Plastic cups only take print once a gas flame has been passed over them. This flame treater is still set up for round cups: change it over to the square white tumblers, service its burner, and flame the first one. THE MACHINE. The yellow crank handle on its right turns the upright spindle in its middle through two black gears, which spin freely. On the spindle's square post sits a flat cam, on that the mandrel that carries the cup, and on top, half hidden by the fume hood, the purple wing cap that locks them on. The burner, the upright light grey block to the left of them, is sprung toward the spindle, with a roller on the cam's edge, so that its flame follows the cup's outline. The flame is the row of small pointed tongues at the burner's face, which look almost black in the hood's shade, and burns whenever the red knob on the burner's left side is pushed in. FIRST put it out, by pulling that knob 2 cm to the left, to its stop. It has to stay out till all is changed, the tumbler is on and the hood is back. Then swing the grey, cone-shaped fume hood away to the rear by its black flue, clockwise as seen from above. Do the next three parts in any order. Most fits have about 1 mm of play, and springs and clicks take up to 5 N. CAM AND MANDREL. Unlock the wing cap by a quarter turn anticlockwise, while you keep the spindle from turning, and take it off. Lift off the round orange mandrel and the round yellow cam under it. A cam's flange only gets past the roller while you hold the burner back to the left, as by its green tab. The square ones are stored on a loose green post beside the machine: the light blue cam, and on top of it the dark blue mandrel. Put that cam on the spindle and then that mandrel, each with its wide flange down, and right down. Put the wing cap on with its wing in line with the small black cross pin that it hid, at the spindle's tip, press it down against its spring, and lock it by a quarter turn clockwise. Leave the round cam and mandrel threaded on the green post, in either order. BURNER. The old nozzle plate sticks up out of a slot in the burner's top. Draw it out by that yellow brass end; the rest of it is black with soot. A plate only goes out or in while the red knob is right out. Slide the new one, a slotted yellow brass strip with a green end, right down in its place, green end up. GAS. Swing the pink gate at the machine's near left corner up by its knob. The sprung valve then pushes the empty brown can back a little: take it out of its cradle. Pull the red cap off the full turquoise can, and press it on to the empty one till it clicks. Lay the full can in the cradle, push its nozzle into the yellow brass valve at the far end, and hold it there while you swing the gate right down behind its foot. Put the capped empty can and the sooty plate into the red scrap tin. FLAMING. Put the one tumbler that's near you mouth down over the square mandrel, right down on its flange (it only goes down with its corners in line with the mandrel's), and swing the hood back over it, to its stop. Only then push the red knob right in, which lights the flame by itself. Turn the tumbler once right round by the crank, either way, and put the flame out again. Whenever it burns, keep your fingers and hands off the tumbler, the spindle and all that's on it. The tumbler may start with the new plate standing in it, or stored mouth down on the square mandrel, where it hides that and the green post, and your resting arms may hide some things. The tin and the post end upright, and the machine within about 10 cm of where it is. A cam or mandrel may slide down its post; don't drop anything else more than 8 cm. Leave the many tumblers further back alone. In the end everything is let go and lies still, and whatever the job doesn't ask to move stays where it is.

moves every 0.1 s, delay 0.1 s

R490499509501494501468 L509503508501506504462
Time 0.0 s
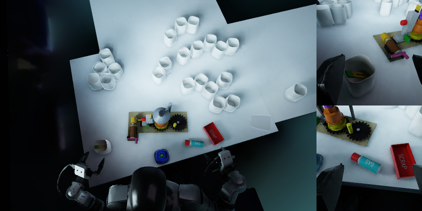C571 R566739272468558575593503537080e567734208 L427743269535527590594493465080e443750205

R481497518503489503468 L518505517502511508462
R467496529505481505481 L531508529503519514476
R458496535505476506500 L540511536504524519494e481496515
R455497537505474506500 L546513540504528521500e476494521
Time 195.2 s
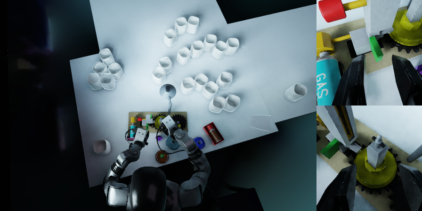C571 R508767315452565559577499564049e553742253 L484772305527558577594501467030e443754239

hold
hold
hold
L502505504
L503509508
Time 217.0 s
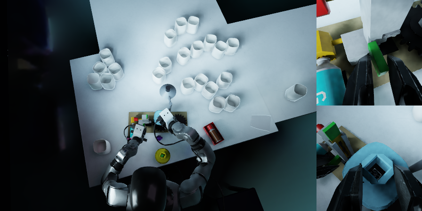C571 R505751319452566558576499564034e556728264 L481780312530557576594499465019e441752241

R500504500 L497501501
R500505500 L497500501
R500506500 L496500501
R500506500 L497501501
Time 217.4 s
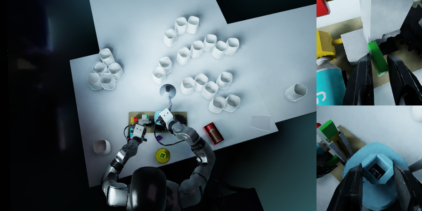C571 R505752319452566558577499564034e556729264 L481780312530557576594499465019e441752241

R500504500 L497501501
R500504499 L496500501
R500505499 L497500501
R500506499 L497500501
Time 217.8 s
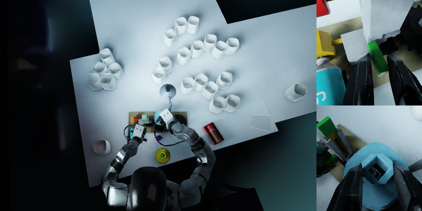C571 R505754319453566558577499564034e556730263 L481780312530557576594499465019e441752241

R500506500 L496501501
R500506500 L497500501
R500505500 L497500501
R500503499 L497501501
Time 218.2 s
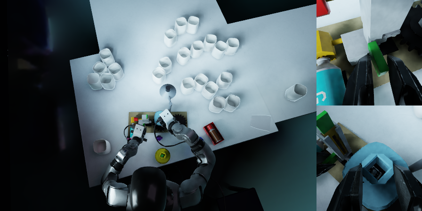C571 R505756320452565559577499564034e556730263 L481780312530557576594499465019e441752241

R500502499 L497501501
L496500501
L497500501
L497501501
L496501501
L496500501
L497500501
L497501501
R500505500 L497501501
R500509500 L497500501
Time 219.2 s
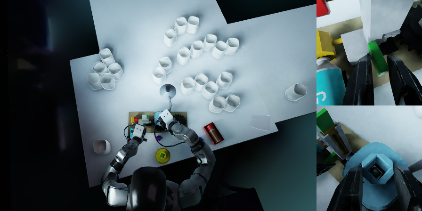C571 R505757319452566558577499564034e556731262 L481780312530557576594499465019e441752241

R501511500 L496500501
R501510501 L497501501
R501510501 L497500501
R502512501 L496500501
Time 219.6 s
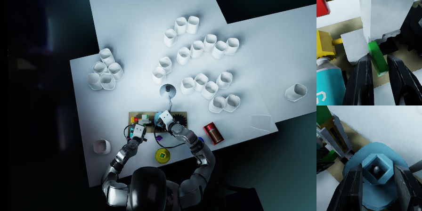C571 R505760319452565558576499564034e556732261 L481780312530557576594499465019e441752241

R502512501 L497500501
R501513500 L497501501
R501513500 L497501501
R502513500 L496500501
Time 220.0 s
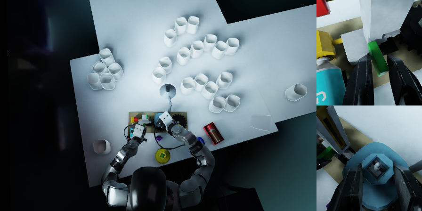C571 R505764319452565558577499564034e556733260 L481780312530557576594499465019e441752241

R502511500 L497500501
R501511500 L497500501
R501512501 L497500501
R501512501 L497500501
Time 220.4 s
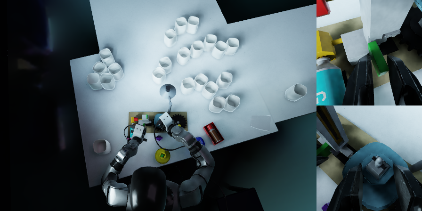C571 R505768319452565558577499564034e556735259 L481780312530557576594499465019e441752241

R502511501 L497501501
R501509501 L497501501
R501509501 L496500501
R501508500 L497500501
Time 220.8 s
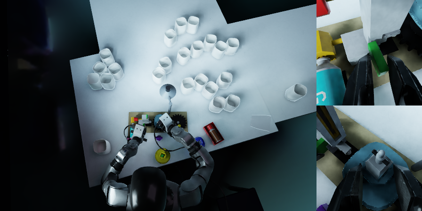C571 R505771319452566558577500564034e556736259 L481780312530557576594499465019e441752241

R501507501 L497500501
R501506501 L497501501
R501507501 L497500501
R501506500 L497500501
